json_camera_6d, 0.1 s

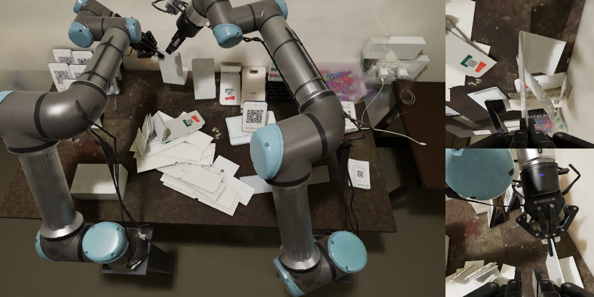R -188 -360 966, -59 30 75, 28 -79 54, 17. L -249 -378 1081, 76 38 53, 17 -90 40, 3. Camera 1055, -1 -46 -89
{"right": {"position": [-0.188, -0.360, 0.966], "rotation": [-0.757, -0.530, -0.383, 0.280, -0.792, 0.542], "gripper": 0.017}, "left": {"position": [-0.249, -0.378, 1.081], "rotation": [-0.626, 0.218, 0.749, 0.169, -0.900, 0.403], "gripper": 0.003}}

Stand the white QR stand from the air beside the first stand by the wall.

{"right": {"position": [-0.188, -0.360, 0.965], "rotation": [-0.758, -0.529, -0.382, 0.280, -0.792, 0.542], "gripper": 0.017}, "left": {"position": [-0.241, -0.391, 1.164], "rotation": [-0.599, 0.571, 0.561, 0.007, -0.697, 0.717], "gripper": 0.000}}
